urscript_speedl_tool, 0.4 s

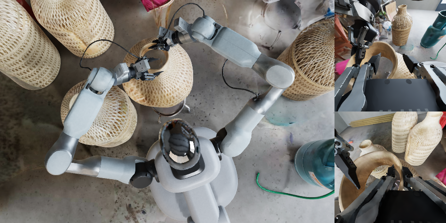R -164 1187 511, -82 57 1, 11 14 98, 14. L -114 1162 407, 73 56 38, 37 14 -92, 58. Camera 1963, -7 98 16, 100 7 0

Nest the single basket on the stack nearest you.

speedl(in_tool([0.000, 0.000, 0.000, 0.00, 0.00, 0.00]), a=5) # right
rq_move(255) # right
speedl(in_tool([-0.009, 0.003, 0.027, 0.00, 0.00, 0.00]), a=5) # left
rq_move(97) # left
